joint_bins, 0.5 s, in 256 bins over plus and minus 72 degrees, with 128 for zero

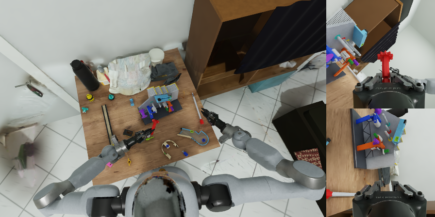R joints -90 -9 7 111 -10 13 29, 460 -294 174, 77 57 -28, 34 0 94, 26. L joints 72 -25 11 -114 -90 -6 35, 354 31 203, 43 -90 9, -64 -23 74, 18. Camera 78 -21 1264, 36 -2 -93, -8 -100 -1

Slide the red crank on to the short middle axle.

128 128 128 128 128 128 128 66 134 109 131 120 117 118 103 0
